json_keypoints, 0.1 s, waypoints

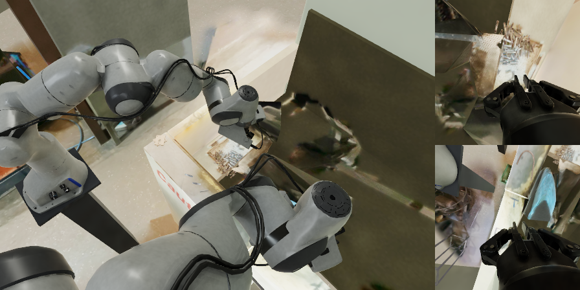R 359 -388 162, 0 0 -100, 93 36 0, 22. L 635 78 -126, 3 12 -99, -31 94 11, 21. Camera 98 -395 972, 35 39 -85, 74 -67 -1
{"right": {"points": [359.3, -387.7, 282.4, 339.6, -395.2, 162.4, 378.5, -380.3, 162.4]}, "left": {"points": [631.0, 63.5, -6.7, 628.4, 97.5, -123.5, 641.2, 59.2, -127.9]}}

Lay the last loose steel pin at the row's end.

{"right": {"points": [359.0, -387.7, 283.2, 338.9, -395.4, 163.2, 378.5, -380.3, 163.1]}, "left": {"points": [658.2, 71.9, -37.5, 655.9, 103.1, -155.0, 668.4, 65.4, -158.5]}}
